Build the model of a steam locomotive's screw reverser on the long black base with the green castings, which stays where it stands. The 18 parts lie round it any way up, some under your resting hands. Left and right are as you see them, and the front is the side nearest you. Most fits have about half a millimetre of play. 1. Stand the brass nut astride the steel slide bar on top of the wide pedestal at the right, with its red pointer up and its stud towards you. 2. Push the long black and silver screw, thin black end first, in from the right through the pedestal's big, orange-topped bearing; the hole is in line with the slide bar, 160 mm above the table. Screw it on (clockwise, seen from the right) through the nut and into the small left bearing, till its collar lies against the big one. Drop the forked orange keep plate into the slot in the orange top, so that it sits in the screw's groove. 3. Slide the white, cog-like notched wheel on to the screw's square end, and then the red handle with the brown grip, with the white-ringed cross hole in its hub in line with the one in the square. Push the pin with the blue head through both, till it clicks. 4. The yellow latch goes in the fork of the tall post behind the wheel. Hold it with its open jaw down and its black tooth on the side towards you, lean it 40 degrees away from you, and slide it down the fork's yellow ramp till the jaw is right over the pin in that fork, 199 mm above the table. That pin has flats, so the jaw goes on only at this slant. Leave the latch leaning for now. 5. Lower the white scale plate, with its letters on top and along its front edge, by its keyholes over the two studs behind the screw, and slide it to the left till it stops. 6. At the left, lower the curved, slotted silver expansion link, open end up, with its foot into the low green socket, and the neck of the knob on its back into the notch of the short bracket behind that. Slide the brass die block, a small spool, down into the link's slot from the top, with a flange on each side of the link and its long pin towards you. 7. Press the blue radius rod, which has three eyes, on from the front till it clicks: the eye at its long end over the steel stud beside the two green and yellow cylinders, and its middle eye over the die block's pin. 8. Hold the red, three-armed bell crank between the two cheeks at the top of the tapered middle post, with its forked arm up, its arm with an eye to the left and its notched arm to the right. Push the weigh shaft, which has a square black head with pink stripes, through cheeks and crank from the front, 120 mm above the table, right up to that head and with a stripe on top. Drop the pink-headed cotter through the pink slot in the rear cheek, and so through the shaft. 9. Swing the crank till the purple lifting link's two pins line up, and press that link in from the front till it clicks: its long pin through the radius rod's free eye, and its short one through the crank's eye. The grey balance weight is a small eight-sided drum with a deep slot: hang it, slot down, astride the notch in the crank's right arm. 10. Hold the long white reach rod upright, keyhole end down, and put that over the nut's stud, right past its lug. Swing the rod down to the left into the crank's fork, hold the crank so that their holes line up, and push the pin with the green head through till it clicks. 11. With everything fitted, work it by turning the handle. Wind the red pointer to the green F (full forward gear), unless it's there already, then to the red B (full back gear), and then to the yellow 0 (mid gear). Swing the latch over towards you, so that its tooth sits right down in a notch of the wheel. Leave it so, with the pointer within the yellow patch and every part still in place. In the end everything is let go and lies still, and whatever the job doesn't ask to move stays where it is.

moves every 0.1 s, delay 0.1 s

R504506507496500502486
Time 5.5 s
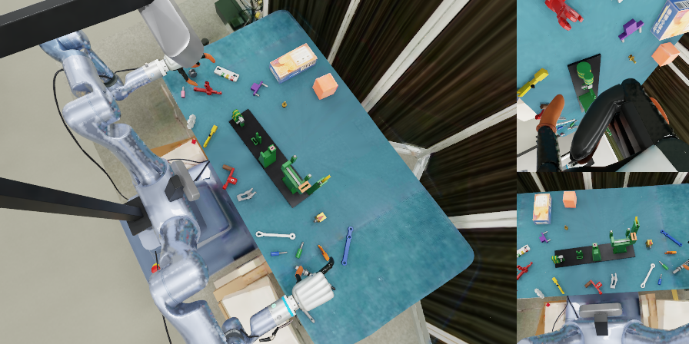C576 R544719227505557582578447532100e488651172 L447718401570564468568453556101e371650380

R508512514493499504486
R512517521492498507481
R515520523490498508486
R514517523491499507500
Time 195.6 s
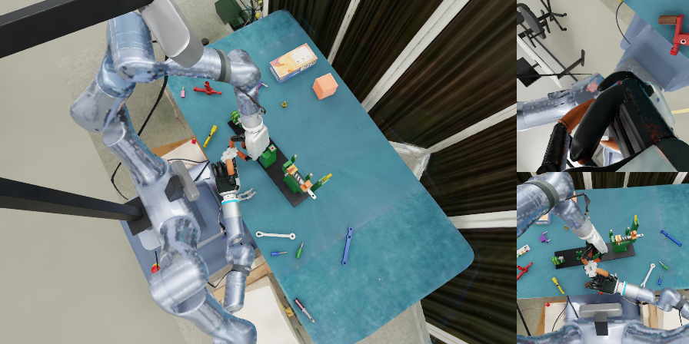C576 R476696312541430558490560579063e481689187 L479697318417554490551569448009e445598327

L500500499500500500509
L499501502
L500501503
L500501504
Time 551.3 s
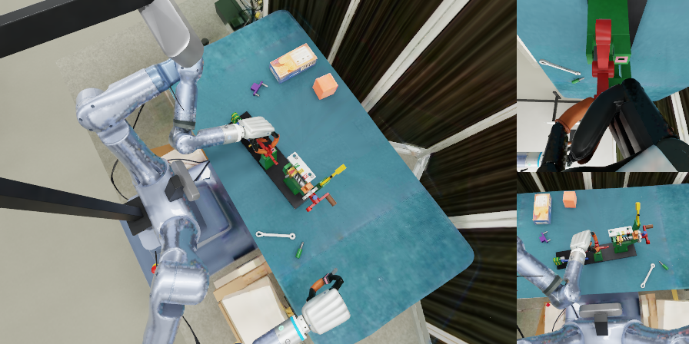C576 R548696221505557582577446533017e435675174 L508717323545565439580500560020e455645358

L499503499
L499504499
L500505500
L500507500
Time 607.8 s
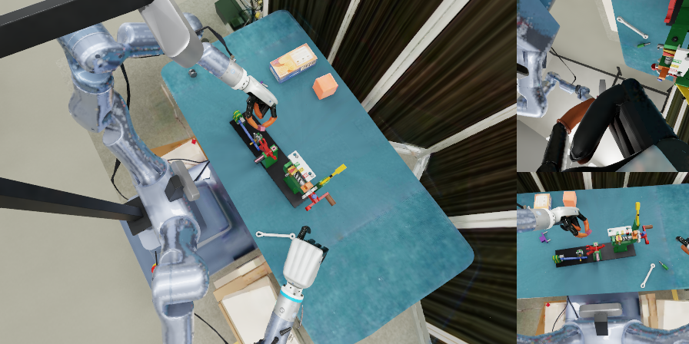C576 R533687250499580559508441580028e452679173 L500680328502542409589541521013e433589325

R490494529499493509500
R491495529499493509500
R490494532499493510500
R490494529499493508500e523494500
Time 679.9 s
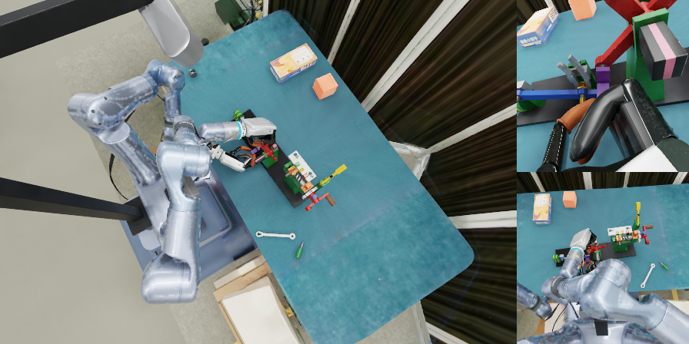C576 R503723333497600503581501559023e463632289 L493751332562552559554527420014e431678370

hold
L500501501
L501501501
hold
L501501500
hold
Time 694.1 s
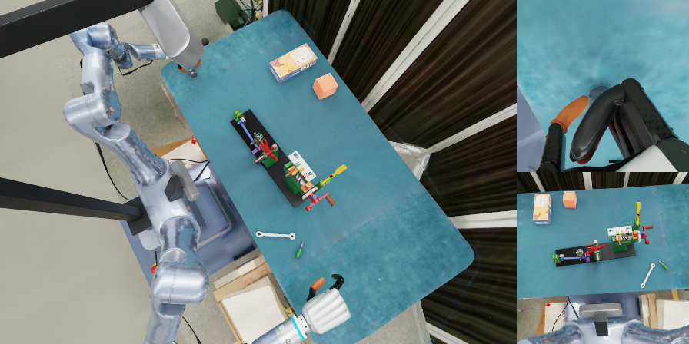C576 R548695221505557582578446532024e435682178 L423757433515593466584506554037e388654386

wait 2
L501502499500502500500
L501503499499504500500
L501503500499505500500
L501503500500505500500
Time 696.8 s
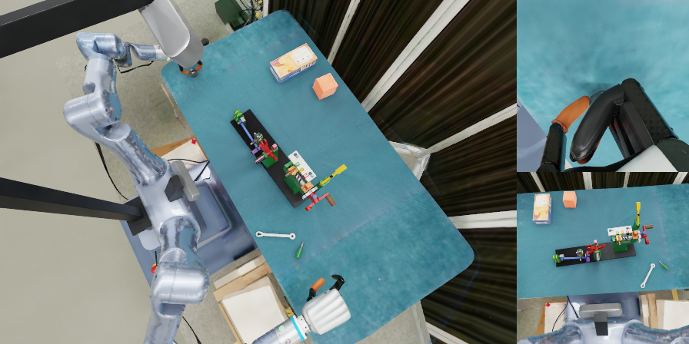C576 R548695221505557582578446532024e435682179 L424760432512592464589506545033e388661384

L500500499500500500473
L500501499
hold
hold
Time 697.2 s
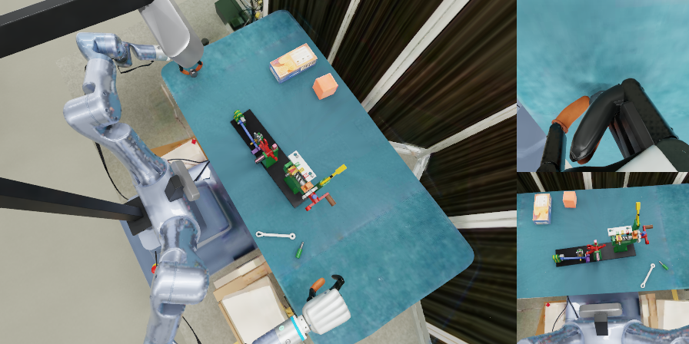C576 R548695221505557582578446532024e435682179 L424760432512592464589506545033e389660385

hold
L501489499
L501477498
L511467488500502500490
L520466476500504500490
L523472472498507499490
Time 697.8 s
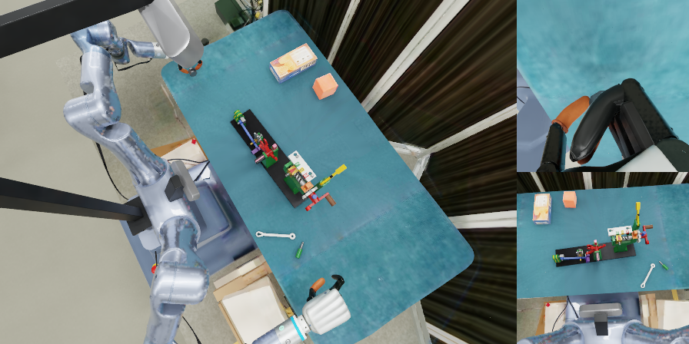C576 R548695221505557582578446532024e435682179 L426752427510592463590507542033e390650387

L519479475498508499490
L518484474498510500490
L511490484498506500490
L512489485499506500490
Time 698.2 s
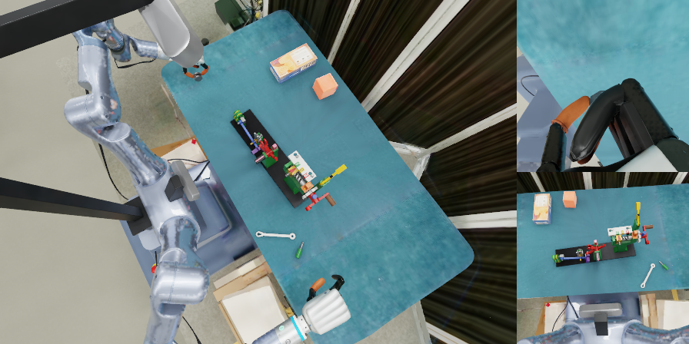C576 R548695221505557582578446532024e435682179 L434744417506591459595507531033e394639387

L515486477499509500490
L520483473498511499490
L511489484499506500490
L511490484499506500490
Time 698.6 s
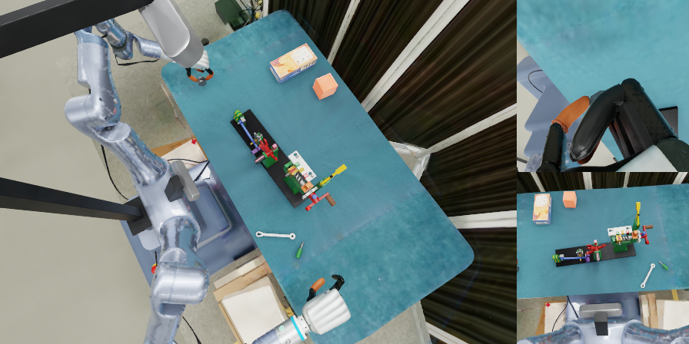C576 R548695221505557582578446532024e435682179 L440739408502590457598508520033e397633387

L515487478498509500490
L520484473498511500490
L512489484499507500490
L511490484499506500490e501489497
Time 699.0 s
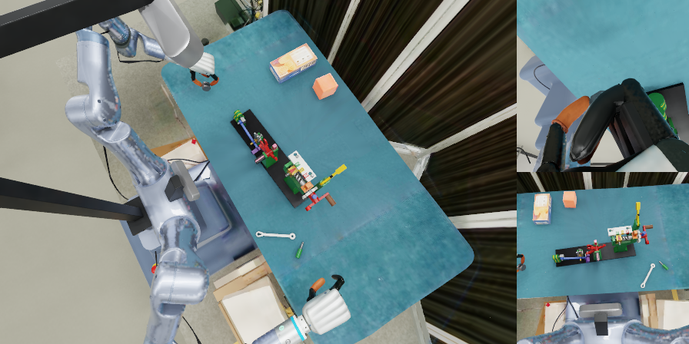C576 R548695221505557582578446532024e435682179 L446735399496589455599508508033e400628386

L514487478499508500490e504486496
L520483473498511500490
L512489484499507500490
L511490484500507500490
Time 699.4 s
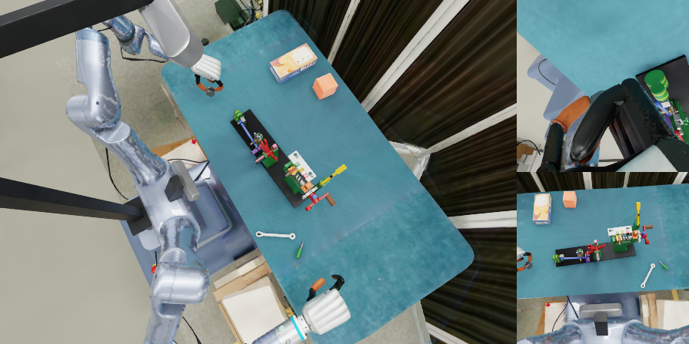C576 R548695221505557582578446532024e435682179 L452730390491588453600509496033e403623384

L515487477498509500490
L520484472498510499490
L511490484499506500490
L511490483499507500490
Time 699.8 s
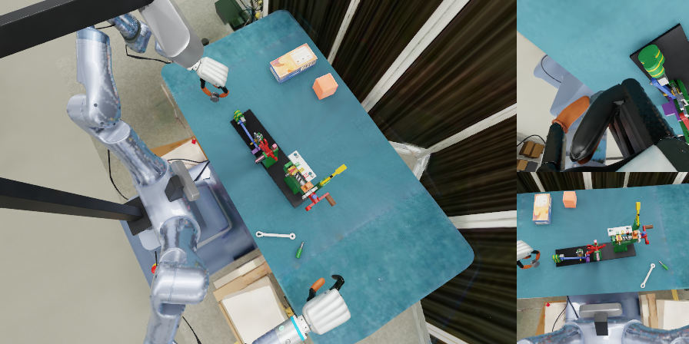C576 R548695221505557582578446532024e435682179 L458725381485587453599508485033e406619382

L515487478499509500490
L520484473498511500490
L512490484499507500490
L512490484500507500490
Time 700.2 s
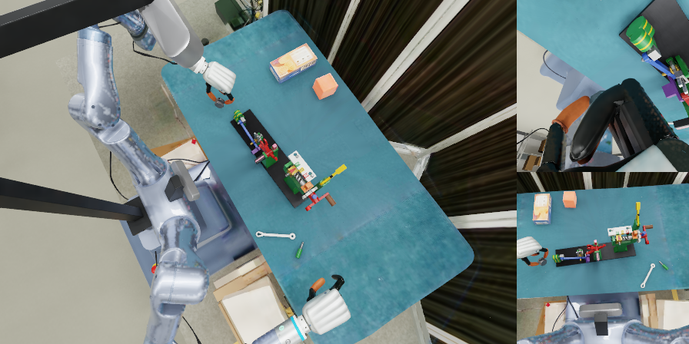C576 R548695221505557582578446532024e435682179 L464721373479586453596508473033e410615380

L515487477499509500490
L519484472498511499490
L511490483499506500490
L512490483499507500490
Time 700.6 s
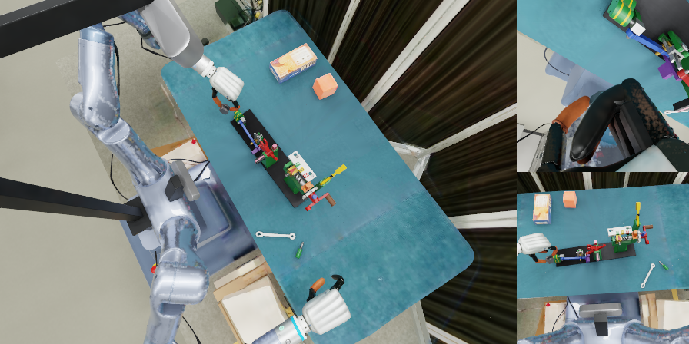C576 R548695221505557582578446532024e435682179 L470716364474585453592507462033e414612378

L515487478498509500490
L520485473498511499490
L512491482499507499490
L512491482499507499490
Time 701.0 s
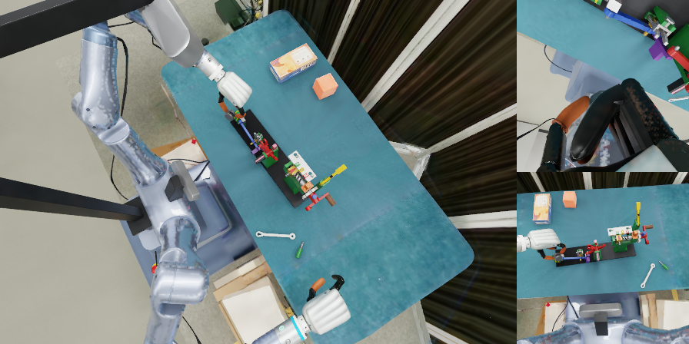C576 R548695221505557582578446532024e435682179 L476711355469583454587506451033e419610375

L515488477499509501490
L519484472499511500490
L512490482499507499490
L511491483499507499490
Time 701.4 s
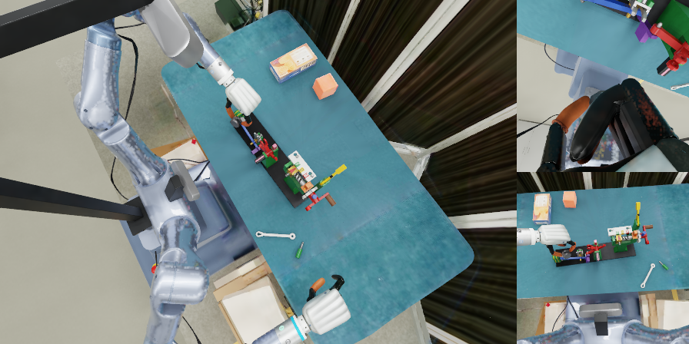C576 R548695221505557582578446532024e435682179 L482706346463582457581505442033e424609372

L515489477498509500490
L519485471498512499490
L511491482499508500490
L510492484499505500490
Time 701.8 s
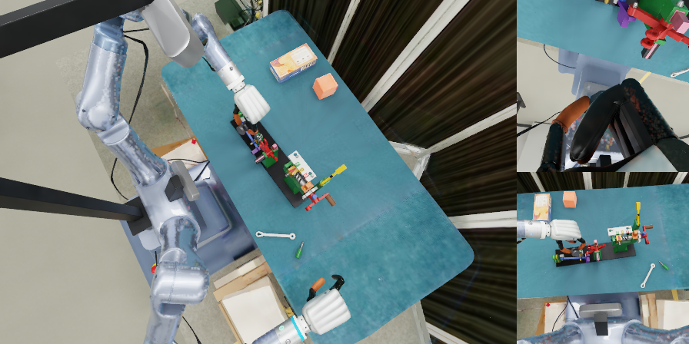C576 R548695221505557582578446532024e435682179 L488701337459581459574504432033e429609369

L511492483499504500490
L512490482499505499490
L509492486500504500490
L507494488500503500490
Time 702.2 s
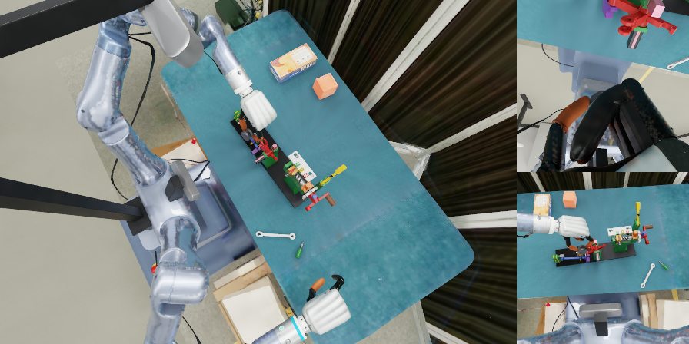C576 R548695221505557582578446532024e435682179 L492698331456581461570503428033e433609366

L506496491
L505496493
L504496493
L504496493
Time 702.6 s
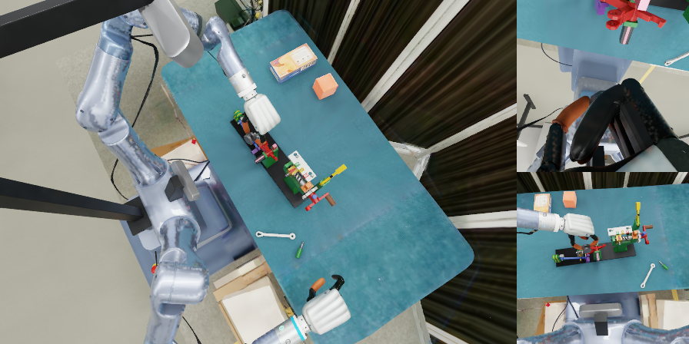C576 R548695221505557582578446532024e435682179 L494696328455581462568503427033e434608364

L504496494
L504496494
L503497495
L502498497
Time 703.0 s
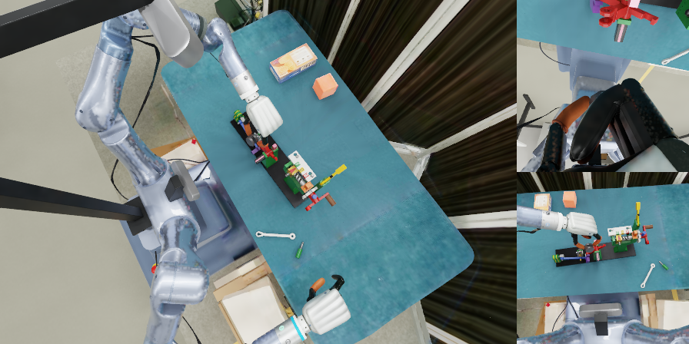C576 R548695221505557582578446532024e435682178 L496695325456581462568503427033e435607363

hold
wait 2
R498500503499496499505
R496500506497492499505
R494498511496487498507
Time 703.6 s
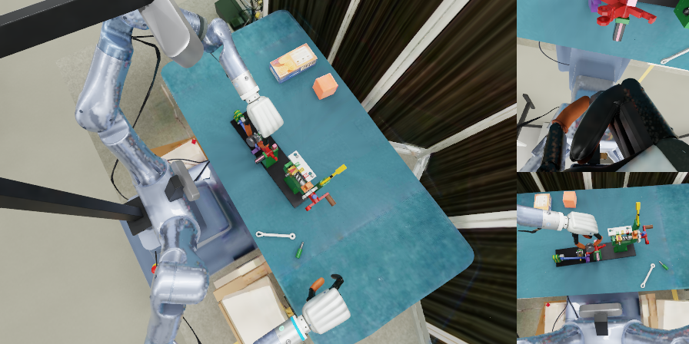C576 R547696221503558581576446536024e436682178 L496695325455581462568503427033e435607363

R492498513495484496506
R491497515495482495508
R491497516495482495507
R491497516495482495508
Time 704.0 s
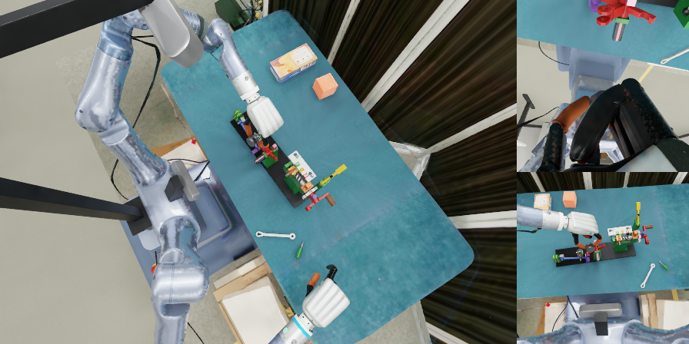C576 R544696226488564576563446556030e445680175 L496695325456581462568503427033e435607363

R490498515495482494507
R490497515495482494508
R490497515495482494507
R491497515495482493505
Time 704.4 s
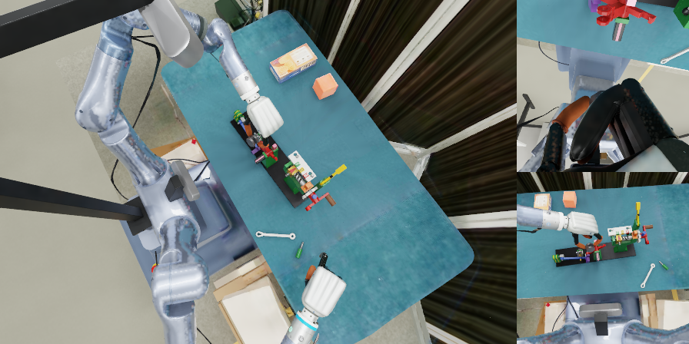C576 R540695232476572565542447574035e456678172 L496695325456581462568503427033e435607363

R491498515495482493500
R491497515496482492500
R491498514496482492500
R490498514496483492500
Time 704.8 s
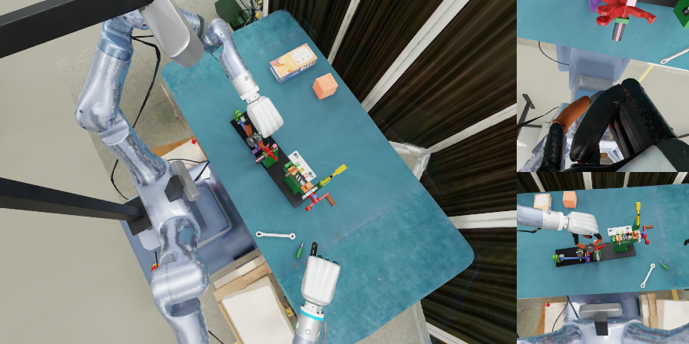C576 R537695238469579553515449585036e468676172 L496695325456581462568503427033e435607363

R490498515495483492500
R490499514495483491500
R491499514496483491500
R490500514496483491500
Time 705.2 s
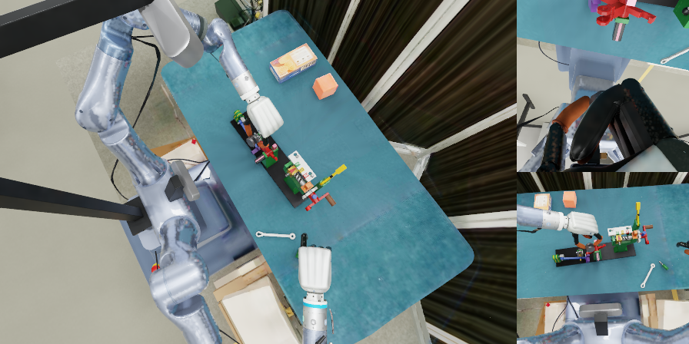C576 R533694243469586540488455588036e479673174 L496695325456581462568503427033e435607363

R490500514496483491500
R491500513496483491500
R491499513496483490500
R490499514497483490500
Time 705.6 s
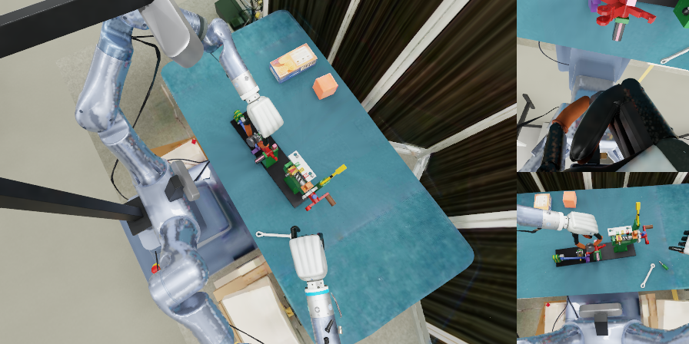C576 R530694249474592528460463584036e490670178 L496695325456581462568503427033e435607363

R491499513497484490500
R491500513497484490500
R491500513497484490500
R491500513497484490500
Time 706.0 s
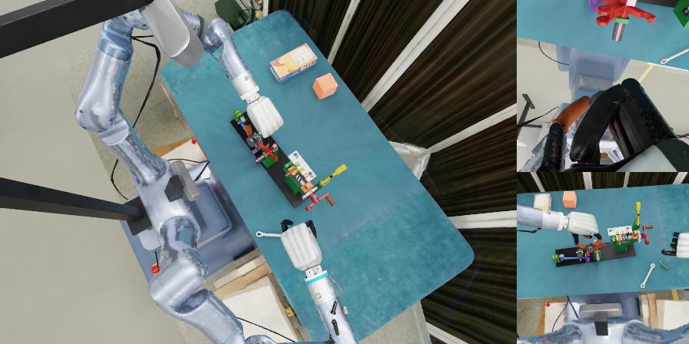C576 R526693255483597520437474573036e498666184 L496695325456581462568503427033e435607363

R491499513497484490500
R491499513497484489500
R491499513498484489500
R490499513498483489500
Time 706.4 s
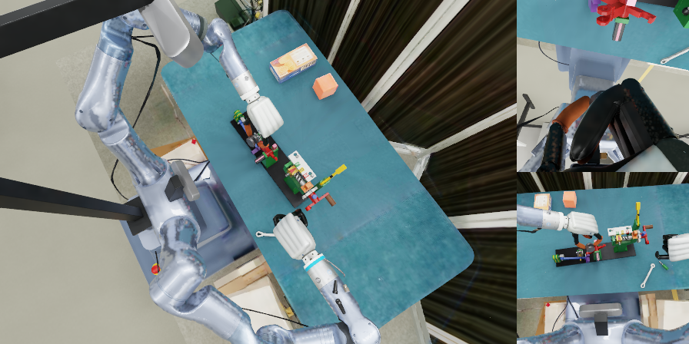C576 R523693261494599514419488557036e505663190 L496695325456581462568503427033e435607363

R490500513498483489500
R491500513498484489500
R491500513498484489500e511484512
R491499513499484489500e510482512
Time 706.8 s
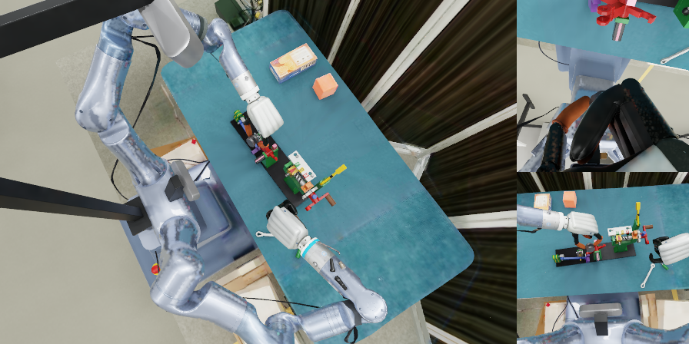C576 R519693266508599512407503536036e510659197 L496695325456581462568503427033e435607363

R491498513499485489500
R490498513499484489500
R491499513499484488500
R491500513499484488500
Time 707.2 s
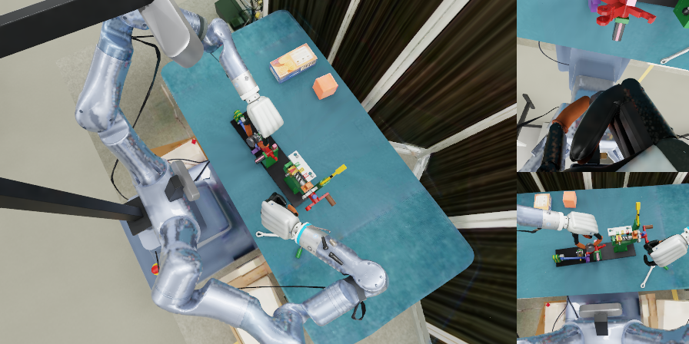C576 R516692272521597515403519514036e514653203 L496695325456581462568503427033e435607363

R491500513499484488500e507482516
R491499513499484489500e506479516
R491499514499485489500
R490499514499484488500
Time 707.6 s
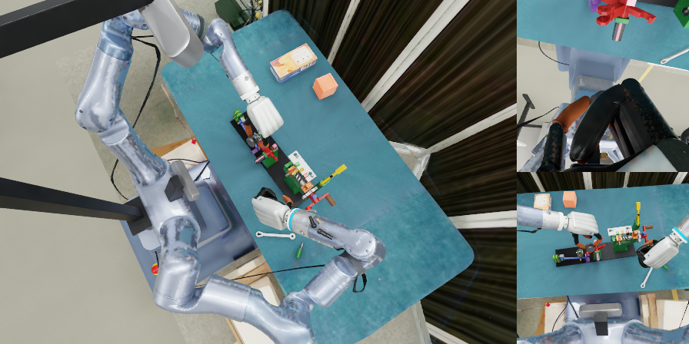C576 R512692278533592520407535491036e517648210 L496695325456581462568503427033e435607363

R491499514499484488500
R491499514499484488500
R491499513500484488500e502481518
R491499513500484488500e500479517
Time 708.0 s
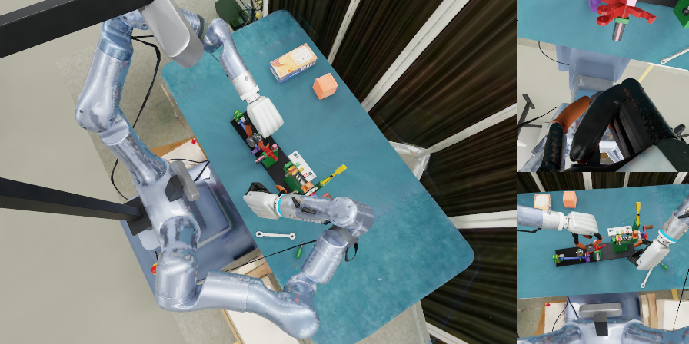C576 R508691284542586528419550470036e519643219 L496695325456581462568503427032e435607363

R491499514499485489500
R491499515499485488500
R491500514500484488500
R490500514500484488500
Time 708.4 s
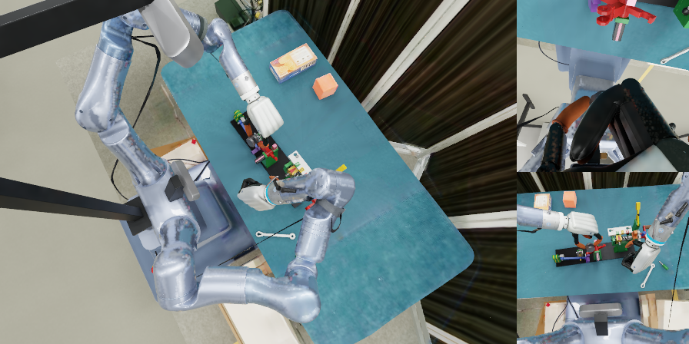C576 R504691290549578538437562454036e519636227 L496695325456581462568503427032e435607363

R490500514499485488500e495482522
R490499515499484488500e493480522
R491498515500485488500
R490499515500485488500
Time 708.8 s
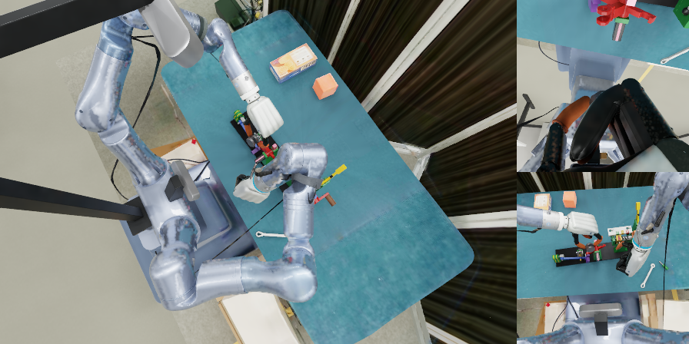C576 R500690296551570549460570441036e517631237 L496695325456581462568503427032e435607363

R490499516500485488500
R489499516500484487500
R489500515499484487500
R489500515499485487500e485484524
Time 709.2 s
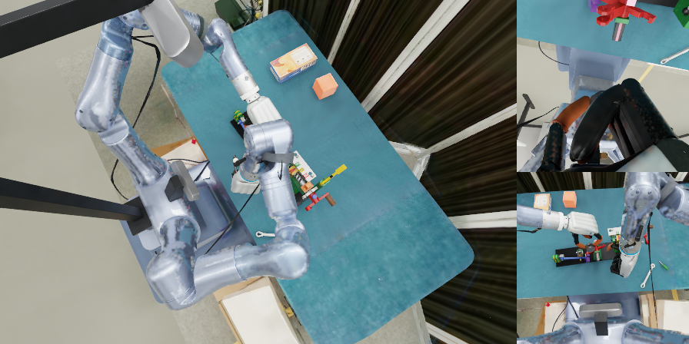C576 R496690303551561561487575435036e513626247 L496695325456581462568503427032e435607363

R490499516499485487500e483483522
R490498517500485487500
R489499517500485487500
R490501517500486488500
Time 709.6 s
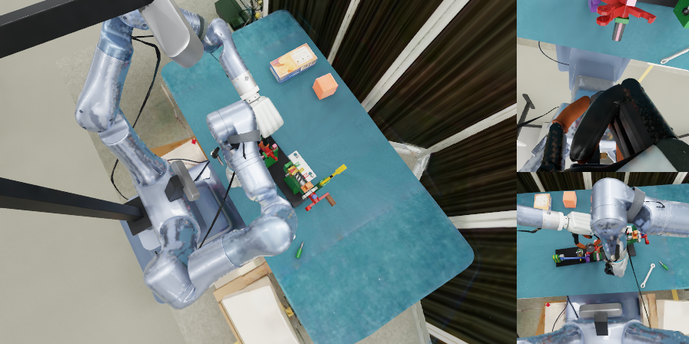C576 R492689309547553571515574435036e507621257 L496695325456581462568503427032e435607363

R494502516500489490500
R496502512499492492500
R500502509499496496500e490494508
R503503507e494494503
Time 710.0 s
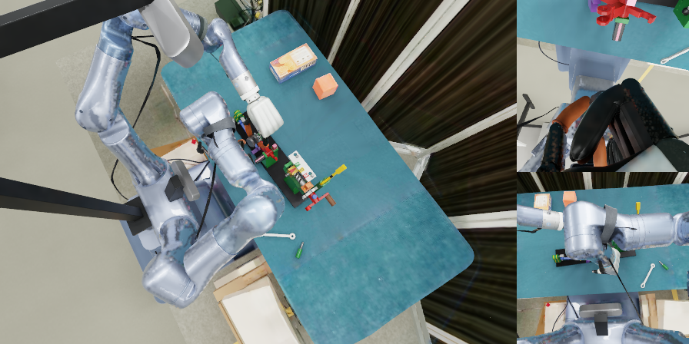C576 R489690315543548577533571438036e501620264 L496695325456581462568503427032e435607363

R504503507
R502503506
R502503506500500499500
R503503506
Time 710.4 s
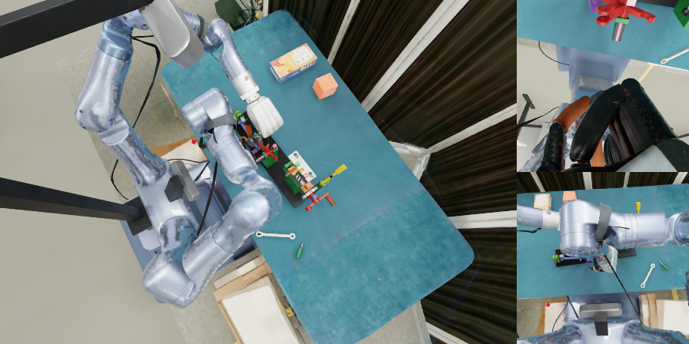C576 R490691318543547577534570438036e500619265 L496695325456581462568503427032e435607363

R502503506
R501502503
hold
hold
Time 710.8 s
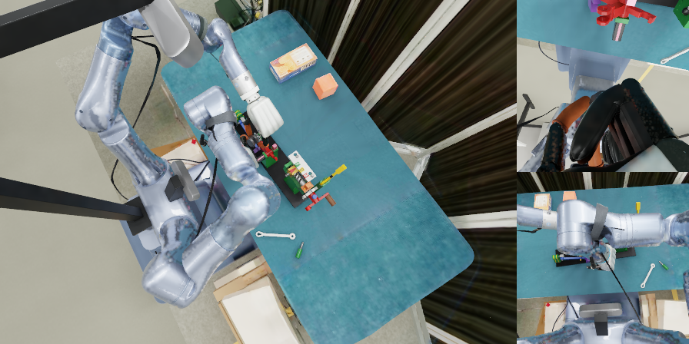C576 R491692319543547577534570438036e499620266 L496695325456581462568503427032e435607363

hold
R502501502
R503502504
R503502505
R502502504
R502501503
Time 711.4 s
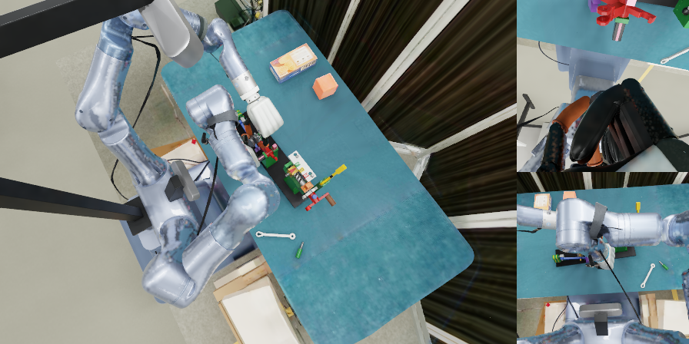C576 R492693321543547577535570438036e499621267 L496695325456581462568503427032e435607363

R501501503
R501501502
hold
hold
